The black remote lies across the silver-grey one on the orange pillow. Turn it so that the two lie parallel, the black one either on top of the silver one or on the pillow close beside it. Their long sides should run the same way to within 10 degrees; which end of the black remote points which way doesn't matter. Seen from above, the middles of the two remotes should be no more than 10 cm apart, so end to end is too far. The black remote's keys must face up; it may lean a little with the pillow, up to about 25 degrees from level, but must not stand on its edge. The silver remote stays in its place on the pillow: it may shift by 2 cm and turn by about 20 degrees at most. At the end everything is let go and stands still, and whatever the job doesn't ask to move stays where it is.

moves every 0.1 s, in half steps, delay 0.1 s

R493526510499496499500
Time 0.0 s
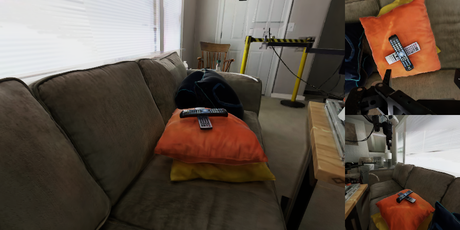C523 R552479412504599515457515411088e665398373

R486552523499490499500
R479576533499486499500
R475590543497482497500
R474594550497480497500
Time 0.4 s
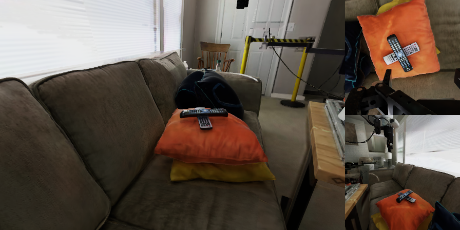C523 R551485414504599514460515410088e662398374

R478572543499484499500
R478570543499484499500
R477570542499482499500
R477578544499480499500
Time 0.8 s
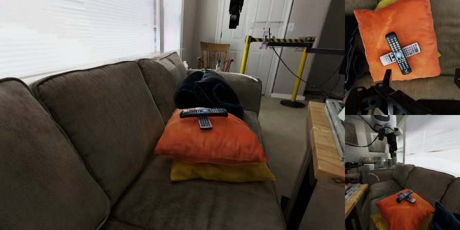C523 R548498419505599512466513407088e655397379

R481566540499484499500
R480570541499484499500
R478574543499482499500
R475582546500480500500
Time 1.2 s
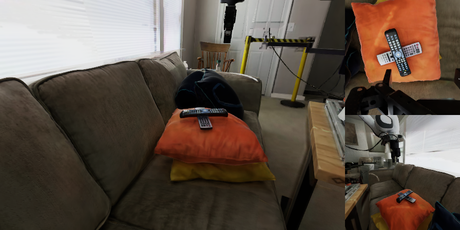C523 R545508423505599511473512405088e648397384

R480568539500482500500
R480572539499482499500
R478574540497482500500
R475580543497480500500
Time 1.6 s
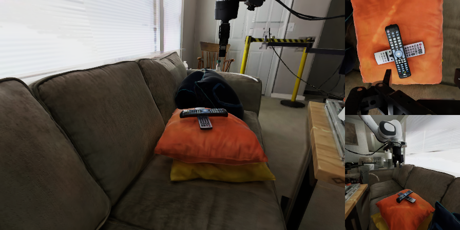C523 R543518427505599510479511403088e641397388

R478566540499484499500
R477572542499484499500
R471574542499482499500
R468582545499480499500
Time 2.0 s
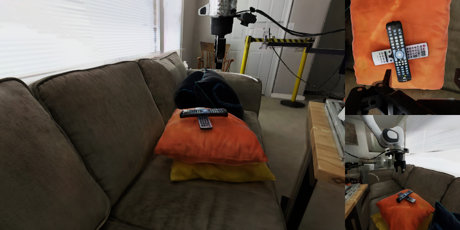C523 R541531431505599509487509401088e632400395

R473568540500484500500
R473572540500484500500
R471576542497482500500
R470584543497480500500
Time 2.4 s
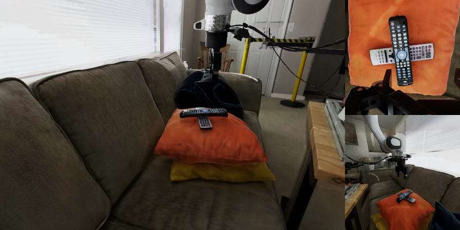C523 R539542435505600508494508401088e624404401

R473570540497484500500
R474576539500486500500
R475574537501490501500
R477570536501490501500
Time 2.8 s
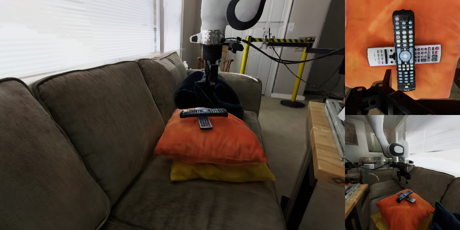C523 R537553439506600507500507400088e616409407

R478564532501492501500
R481552529501492501500
R481542526501494501500
R484534523
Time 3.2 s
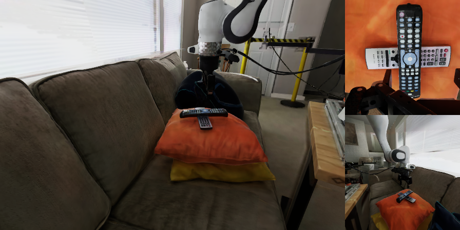C523 R536563441506600506502506400088e610414412

R485526522
R488522519503496503500
R488520519504496501500
R489520517
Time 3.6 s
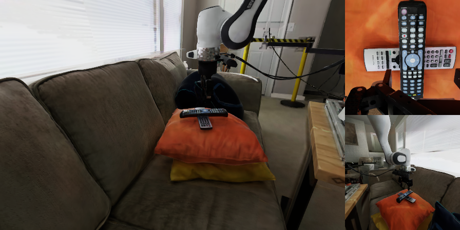C523 R535567442506600506502506400088e607417414

R488520516
R489514514
R488510513
R488504513
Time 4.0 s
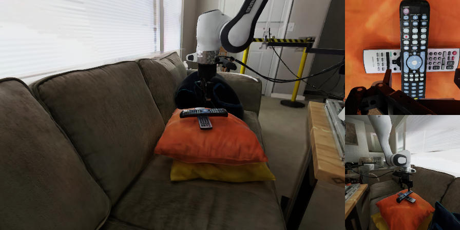C523 R535569443506600506503506400088e606418415

R488500513
R489498512
R489500512
R492500509
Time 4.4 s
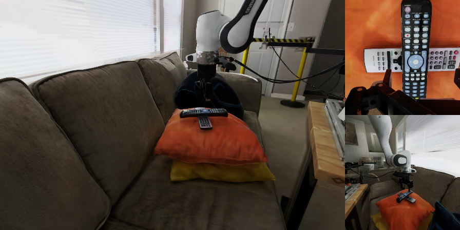C523 R535570443506600506503506400088e605419415

R493502507
R494502506
R494500506
R494500506
R493500507
R495500509
R496500507
R496500507
R494500506
R494500506
R496522507
R497540509500500500500
R497552509
R495544509
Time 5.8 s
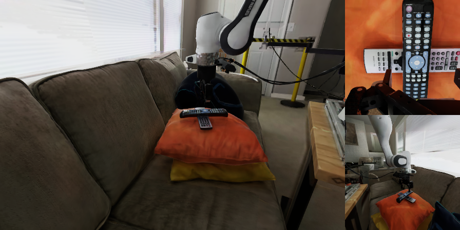C523 R535572444506600506504506400088e604420415

R493540510
R490534510
R490528510
R492526509
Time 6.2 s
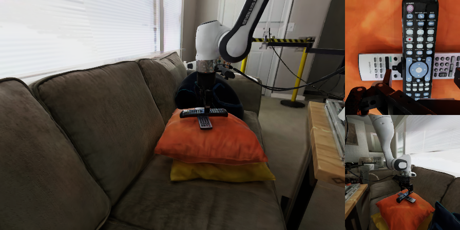C523 R535578444506600505504505400088e601424417

R492518509
R493516507
R493516507
R493516507
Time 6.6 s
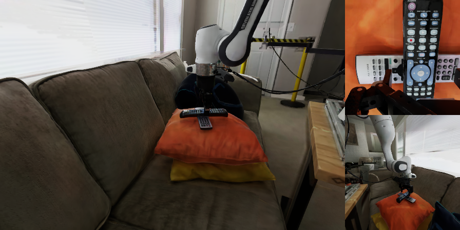C523 R535581444506600505504505400088e600426418

R493516507
R493514507
R493510507503502503460
R493506507503502503460
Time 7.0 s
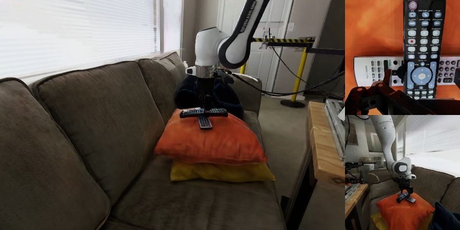C523 R535583444506600505504505400087e599427419

R493502507503502503460
R494500506504502501460
R494500506503502500460
R494500506503502500460
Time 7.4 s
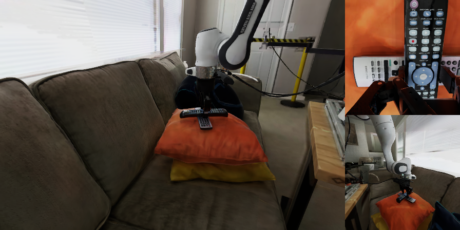C523 R535584445505600505504505400052e599428419

R494500506503502500460
R494500506503502500460
R494500506503502500460
R494500506
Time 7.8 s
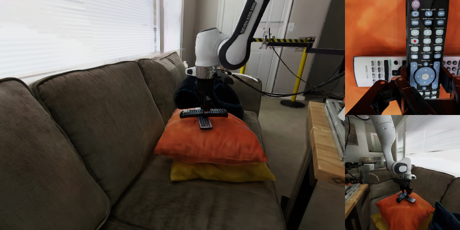C523 R535584445505600505504505400049e599428419

R494500506
R496500504
R497500503
hold
hold
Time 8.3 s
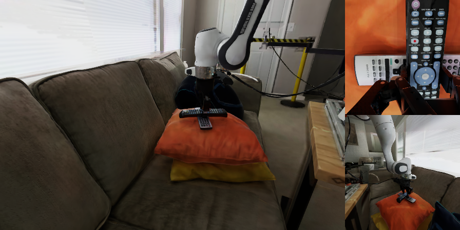C523 R535584445505600506504506400049e598428418

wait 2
R500480500500500503490
R499460499
R494446494499506507490
R491436492499514510490
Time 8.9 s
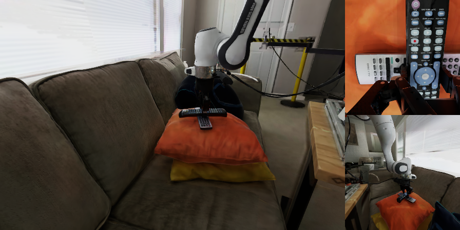C523 R534583445505600507503507400049e598428418

R497444489497550511490
R507458484497586511490
R512472481496610510490
R514480483499622510490
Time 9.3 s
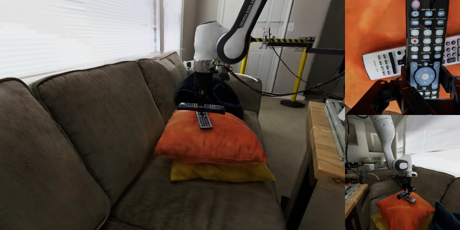C523 R532578446502600507477507403049e600425416

R511482483500626508490
R511482486502628510490
R511482486500628511490
R512482487500630511490
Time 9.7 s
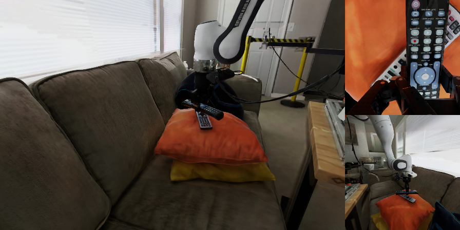C523 R531577446502600507423506436049e597424410

R515496490499606510490
R515508493499582507490
R517510494499552504490
R515518495497534503490
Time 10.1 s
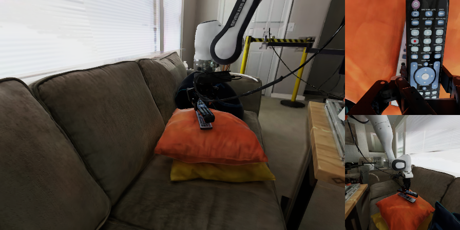C523 R531577445502600507402503480049e596424406

R514522497497522503490
R511524497497516503490
R508520497497514503490
R507520496497510503490
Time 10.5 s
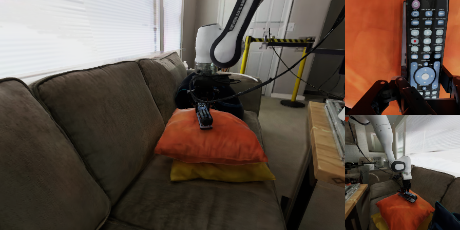C523 R533580445502600507400503493049e594426405

R506518497497506503490
R503518497
R503514497
R500508497
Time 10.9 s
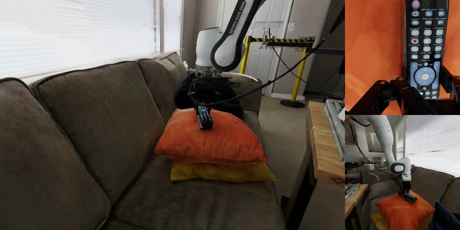C523 R534583445502600507400503495049e593428406

R500504497
R501504496
R501504496
R501504496
R501504496
R501504496
R501504496
R501504496
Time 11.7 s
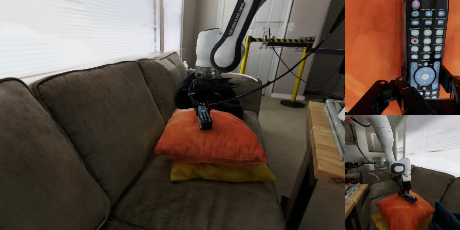C523 R534584445502600507400502496049e592428406

R501502496
R501502496
R501502496
R501502496
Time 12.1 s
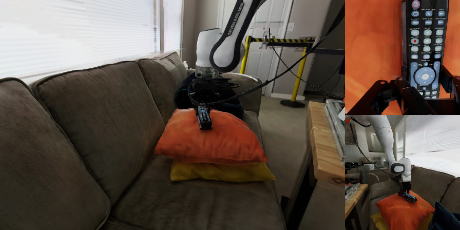C523 R533584445501600506400502498049e592428406

R501502496500498500539
R503502497500498500539
R503502497500498500539
R503500497500498500531
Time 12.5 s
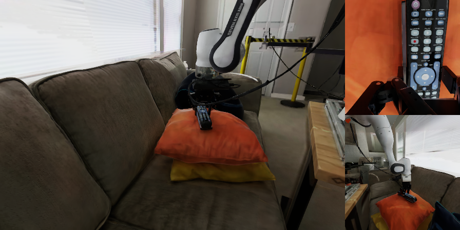C523 R533584445501600506400501498062e592428406

R504498498500498500522
R504498498500498500512
R504498498
R504498498
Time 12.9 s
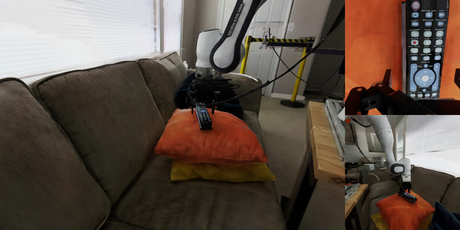C523 R533584445501600506400501497089e592429406

R504498498
R504498498
R504498498
R504498498
R503496500
R503496500
R501466499
R501436496
R503398494
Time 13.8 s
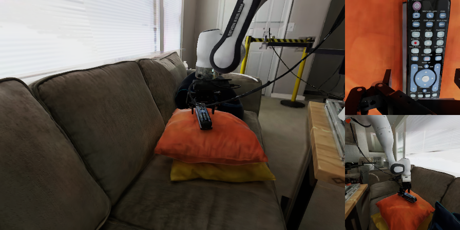C523 R533584445501600506400501497089e592429406

R507366490
R514366488
R518378487498500493500
R524418490498500493500
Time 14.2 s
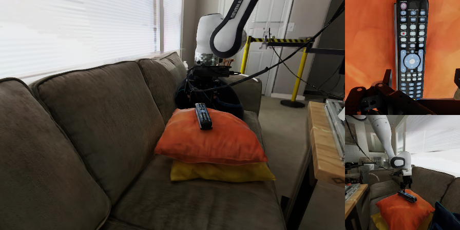C523 R530570445498600506400498497089e599420403

R527454492501500493500
R527480498501500493500
R524492498503500491500
R518492501503500491500
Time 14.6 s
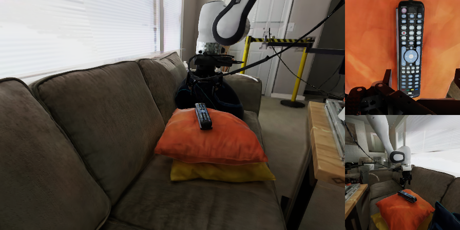C523 R531563443498600505400498497089e604415401

R514490503501500493500
R514490503503502494500
R514490503503502494500
R514490503503502494500
R511490503503502494500
R511488503503502494500
R510488501503502494500
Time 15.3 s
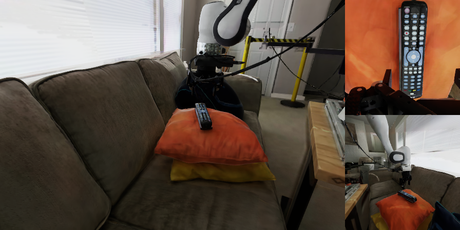C523 R532563443499600505400499496089e604415401

R511490500500502494500
R510490498500502494500
R508490500500502494500
R508490500
R508488500
R508488500
R507488501
R507488501
R507488501
R507488501
R507488501
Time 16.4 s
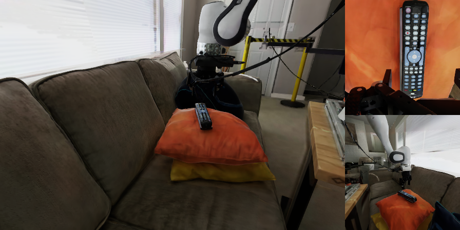C523 R533563444499600505400500496089e604415401

R504490501
R503492500
hold
hold
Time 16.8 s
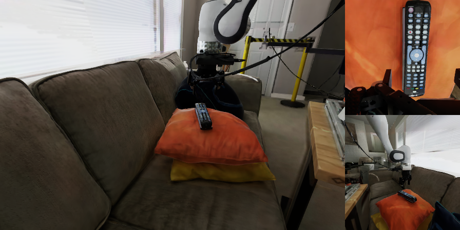C523 R533561444501600505400501496089e605414401

hold
hold
hold
hold
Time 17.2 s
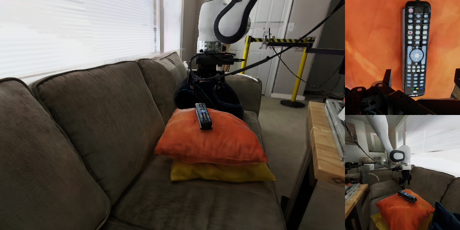C523 R533561444501600505400501497089e605414401

done
